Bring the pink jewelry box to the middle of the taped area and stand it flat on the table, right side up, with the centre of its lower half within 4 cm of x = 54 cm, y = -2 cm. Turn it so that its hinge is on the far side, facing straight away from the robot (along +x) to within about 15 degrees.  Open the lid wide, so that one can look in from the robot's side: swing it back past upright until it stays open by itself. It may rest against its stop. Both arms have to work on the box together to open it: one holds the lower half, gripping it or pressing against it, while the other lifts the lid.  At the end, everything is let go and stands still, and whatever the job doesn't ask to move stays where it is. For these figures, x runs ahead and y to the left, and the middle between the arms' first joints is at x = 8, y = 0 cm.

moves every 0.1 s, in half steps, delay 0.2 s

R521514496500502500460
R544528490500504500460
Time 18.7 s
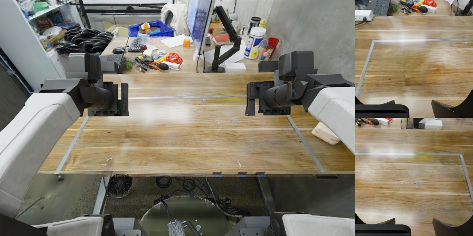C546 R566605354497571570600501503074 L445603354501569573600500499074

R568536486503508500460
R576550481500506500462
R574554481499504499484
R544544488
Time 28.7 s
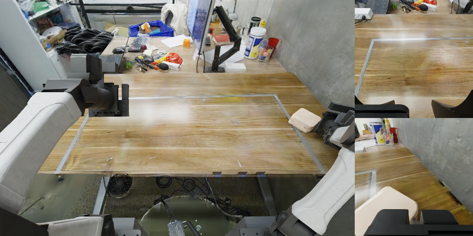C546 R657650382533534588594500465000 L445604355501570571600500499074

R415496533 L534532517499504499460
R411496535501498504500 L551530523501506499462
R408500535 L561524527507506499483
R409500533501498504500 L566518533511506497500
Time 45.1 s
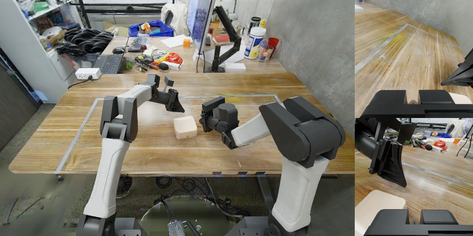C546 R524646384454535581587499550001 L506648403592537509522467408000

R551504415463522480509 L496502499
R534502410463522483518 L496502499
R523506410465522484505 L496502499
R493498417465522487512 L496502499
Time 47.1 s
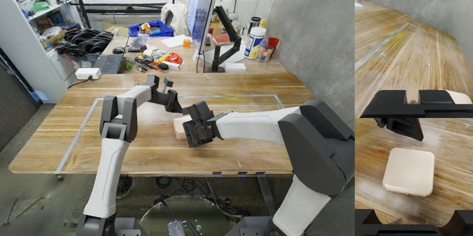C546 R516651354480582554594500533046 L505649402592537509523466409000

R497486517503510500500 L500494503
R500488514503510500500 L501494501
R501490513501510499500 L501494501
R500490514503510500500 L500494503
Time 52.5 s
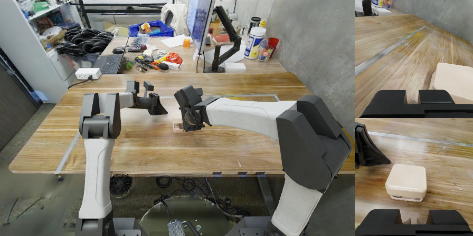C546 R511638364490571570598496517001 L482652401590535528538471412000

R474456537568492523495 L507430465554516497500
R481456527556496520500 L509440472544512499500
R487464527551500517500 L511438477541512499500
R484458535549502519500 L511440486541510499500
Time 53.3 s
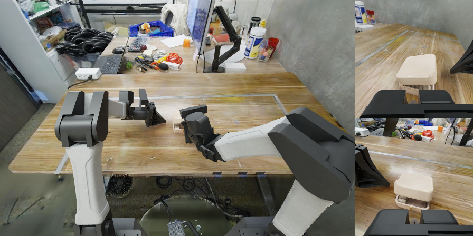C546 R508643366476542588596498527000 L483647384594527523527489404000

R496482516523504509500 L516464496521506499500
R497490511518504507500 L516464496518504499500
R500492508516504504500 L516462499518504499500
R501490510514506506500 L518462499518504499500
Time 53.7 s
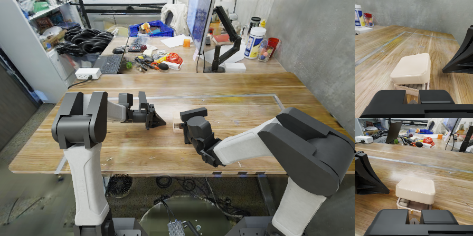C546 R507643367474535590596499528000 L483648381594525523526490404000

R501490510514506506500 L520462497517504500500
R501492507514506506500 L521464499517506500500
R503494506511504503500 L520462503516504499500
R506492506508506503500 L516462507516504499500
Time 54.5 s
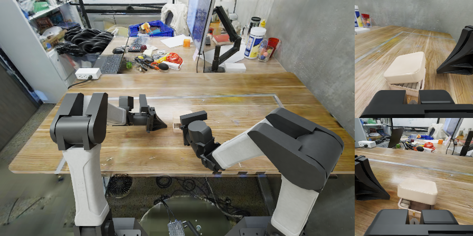C546 R506643367473529592596499529000 L485648379594525522525491403000

R507494504504506501500 L513460510514502500500
R507494504504506501500 L513460510514502500500
R507494504504506501500 L513462510514502500500
R507494504504506501500 L513462510514502500500
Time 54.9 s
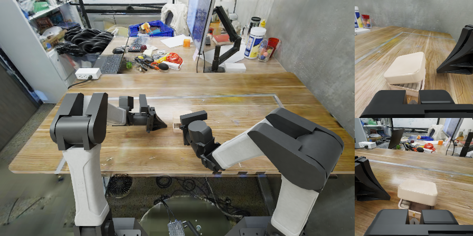C546 R506643367473529592596499529000 L485648379594524522525492403000

R507494504504506501500 L513462510514502500500
R507494504504506501500 L513462510514502500500
R506496503 L513462510514502500500
L511466509511502500500
L507480507508502500500
L501494504
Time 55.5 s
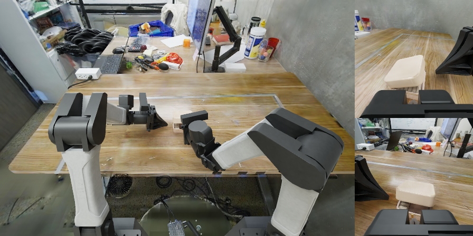C546 R507642368475527593596499527000 L486644380595523522524497403000

hold
hold
hold
hold
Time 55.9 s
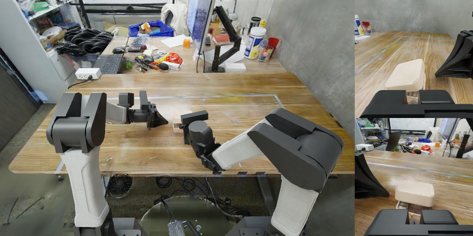C546 R507642368475527593597499526000 L486643380595523522523499403000

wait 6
R491496517504496504500 L501528518496494501500
R483490534508492506500 L504554533494488503500
R480486539510490507500 L504566538493486504500
R479478544513488507500 L510568547493488504500
R480466551515490510500 L515550555497490503500
R487466549515490510500 L524528550503492503500
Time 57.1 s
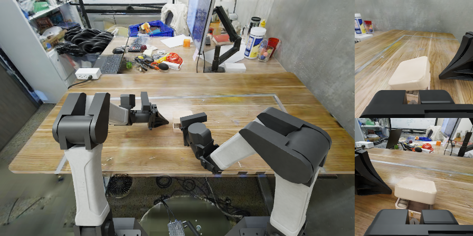C546 R507646370474527593596498527000 L487649383594524524526497403000

R497472542514492509500 L531520534503492503500
R513484530511492506500 L535520516499494501500
R524494521510492504500 L537524512496494501500
R523496517508492503500 L531526511494492503500
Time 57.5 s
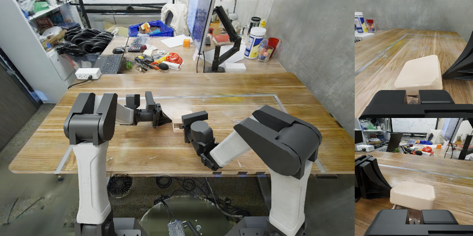C546 R508646374473523594596499528000 L492650389594523525526500403000

R520498514507492501500 L525526511494492503500
R501482524510492504500 L509514486491494503500
R488464534513492507500 L492498460490496501500
R486460534511492506500 L496486445490494501500
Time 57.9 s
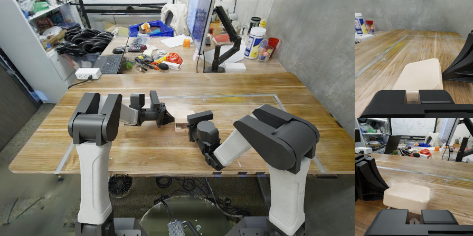C546 R512647377473520594596499528000 L495649389594523526527501404000

R484458538510494504500 L506468441493494501500
R486438537511494506500 L526482466496494501500
R488422534511494506500 L542510489497494503500
R491420531507494504500 L541540496494494503500
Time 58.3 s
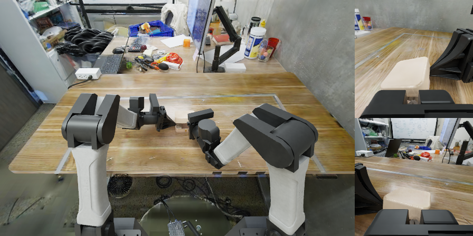C546 R511644379472516595596499529000 L496647381594524525527497404000

R491410531507494504500 L528558495491492503500
R490406535508494506500 L506572492486488506500
R490412535508494506500 L490576487479486507500
R493450541501494501500 L487566484479488507500
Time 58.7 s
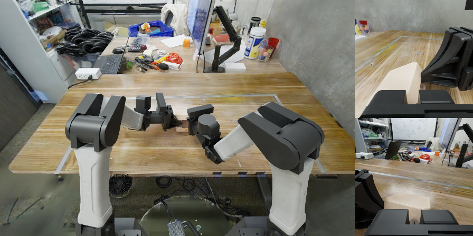C546 R511639382472516595596499529000 L503649381594524525526498403000

R494484545497494497500 L487566484479488507500
R494490554497494497500 L487566484479490507500
R495496561497494497500 L489564486479490507500
R497502568494494497500 L489564486482490507500
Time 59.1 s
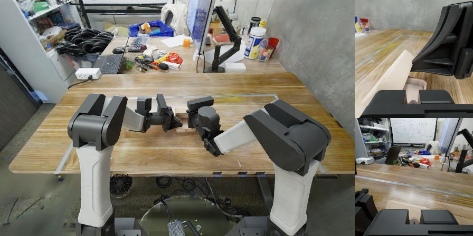C546 R510634388472513595596500529000 L502649381594524525526498404000

R497500574494494497500 L489562486482490507500
R497498576496494499500 L489562489482490507500
R495500572497494497500 L489562489482490507500
R497506562494492497500 L489560491482490507500
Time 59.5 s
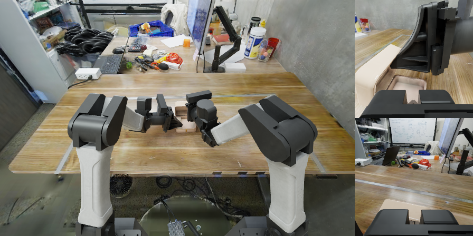C546 R510635398472514595596500528000 L502649381594524525526498404000

R497512554494492497500 L489560491482490507500
R497514548494492497500 L489558491482490507500
R497518545494494497500 L490558493482490507500
R497514537497494497500 L489558494482490507500
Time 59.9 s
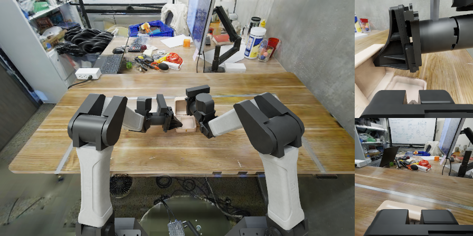C546 R510636406472514595596500529000 L502649381594524525526498404000

R498508530497494497500 L490556496482490507500
R500480497500496500500 L492550497483492506500
R502458473504498501500 L492544500486492506500
R503460472 L492544500486492506500
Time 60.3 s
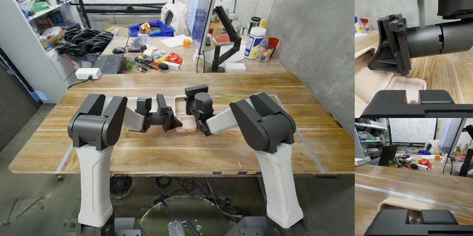C546 R509639409471515595596500529000 L503649381594524525526498404000

R507450462 L491516506493492504500
R500432458508500506500 L491486511497494503500
R499422448510500507500 L490458515503494500500
R503426438507500507514 L472438511506496500500
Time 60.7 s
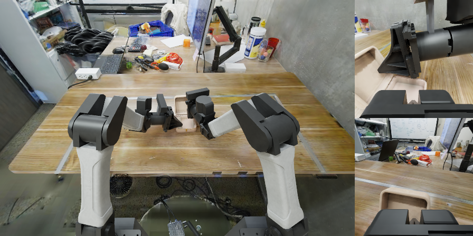C546 R511641403471519594595499530000 L503649382594524525526497404000

R510436431500502506508 L453420504507498499500
R513446451500504506507 L455428503507498499500
R520450449493504504509 L445440501504500499514
R529462438486504503521 L443456494500500500510
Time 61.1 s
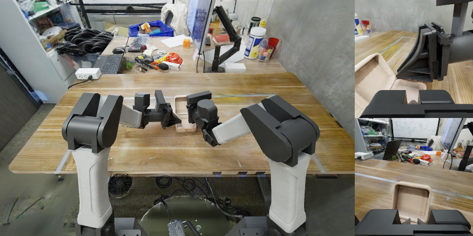C546 R512636392470519594595498531001 L499640383594523527527500404000

R530474439482504501500 L453472487496502501509
R532478432477500500522 L449472486497502500521
R532484432473498498524 L449468488500502500527
R534494424467496496512 L449468488500502500514
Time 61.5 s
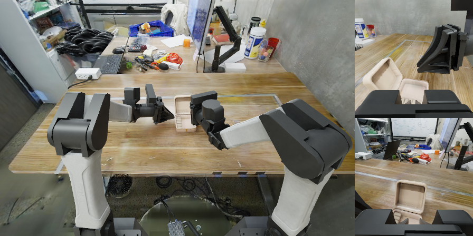C546 R515631384471523593595499530033 L492636383594523527528499404021

R526496444473498498500 L460472491
R524504451475498497530 L469480489500502500537
R524516451473498496530 L475488486500502500538
R526518449473498496517 L475492486500502500525
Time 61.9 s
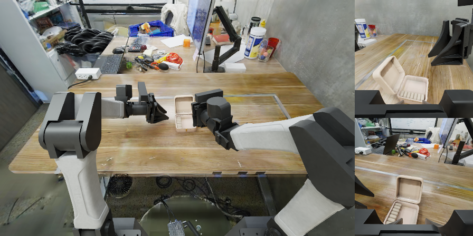C546 R519628377473532591596499529057 L485634382594523526527499404049

R523508455476498498500 L473490490
R520500461480498500500 L476488493
R517498466483498500500 L479486496501500499500
R517498469484500501500 L482486496
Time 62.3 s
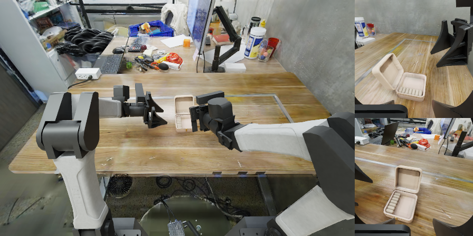C546 R522631371474541587595497530074 L483635380594523525526498404074

R517498469484500501500 L480486497
R519496470484500501500 L480488497
R516494473487500504500 L483488497
R511490480490500504500 L486488497
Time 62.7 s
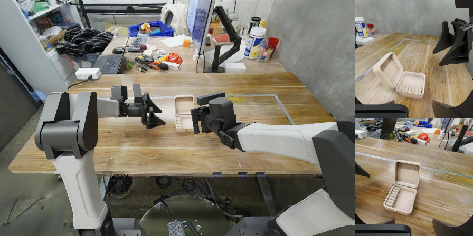C546 R524632368476546585595496530074 L481635380594523525526497403074

R507490484491500506500 L489488500
R506490486494500506500 L490488499
R506486489496500507500 L489488500
R504484490496500507500 L489488500
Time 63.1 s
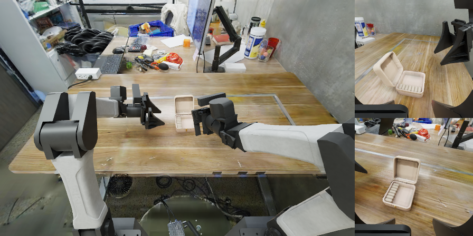C546 R525633367476549584595496529074 L481635380594523524526497403074

R504484490496500507500 L489488500
R504484490496500507500 L490486501
R504482490497500508500 L490486501
R503482492497500508500 L492486500
R501484493499498507500 L493486501
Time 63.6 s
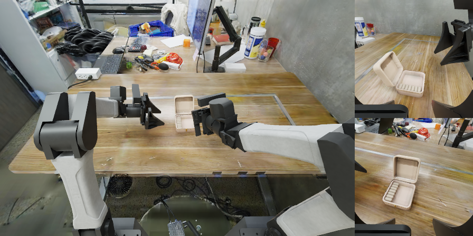C546 R525633367477550584596496529074 L480635380594523524526497403074

R501490493497498506500 L493486501
R501492493497498506500 L493486501
R501492493 L493486501
R501492493 L494486503
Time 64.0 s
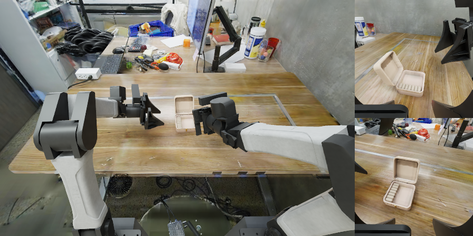C546 R525632367476549584596497529074 L480635379594523524526497403074

R501492493 L494486503
R501492493 L496486501
R503494494 L496488501
R500496494 L496490501
R499502496 L497492500
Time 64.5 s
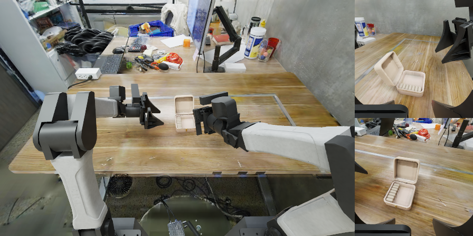C546 R525631366475549584596499529074 L480634380594523525526498403074

R500504497 L497492500
R500504497 L496492501
L496492501
L497492500
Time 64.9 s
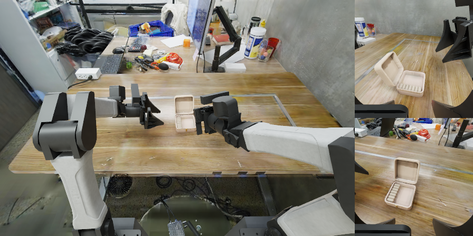C546 R525631366474549583595499530074 L480634380594523525526498403074

L497492500
L497492500
L496492501
L497492500
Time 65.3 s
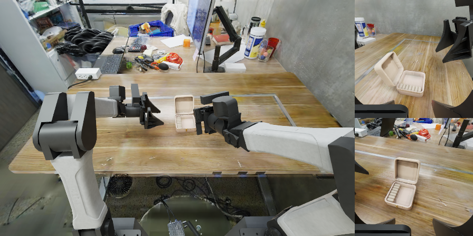C546 R525631366474549583595499530074 L480634380594523525526498403074

L497492500
L496492501
L497492500
L496492501
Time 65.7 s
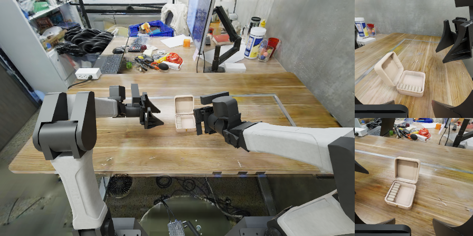C546 R525631366474549583595499530074 L480634380594523525526498403074

L497492500
L497492500
L496492501
L497492500
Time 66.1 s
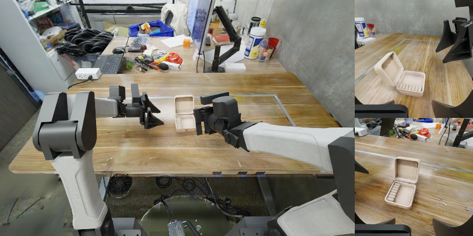C546 R525631366474549583595499530074 L480634380594523525526498403074

L497492500
L496492501
done
